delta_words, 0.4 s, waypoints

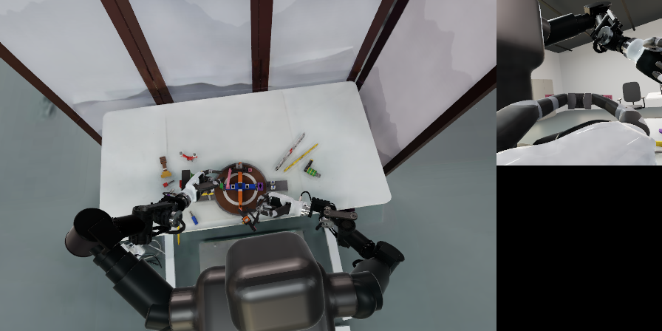R 25 1064 244, -75 -46 -48, -59 13 80, 22, tips -30 132 183, -35 170 191, -34 130 137, -57 133 135, -75 133 133. L -108 1019 354, 92 -6 38, -29 52 80, 26, tips 47 129 182, 54 170 190, 48 129 136, 70 130 131, 89 132 128. Camera 1244, -1 93 36, 100 2 0

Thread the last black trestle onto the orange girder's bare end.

R left 19 down 5 near 5 tipaway 15 ccw 7 tipright 5 close 22t500499500 L right 0 tipaway 0 open 1t500501500i500500500r500500500
